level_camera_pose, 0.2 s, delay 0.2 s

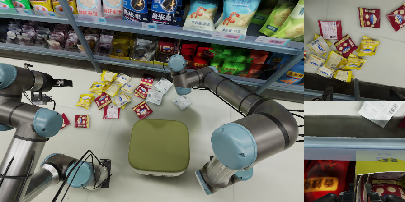R 144 738 676, 14 70 70, -98 0 20, 19. L -441 587 399, -3 87 48, -100 -2 -3, 88. Camera 1003, -2 89 46, 100 2 0
R536684419514570570402500520019 L390647350497587548400498497088

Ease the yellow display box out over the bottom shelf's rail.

R539688423515571569402500520018
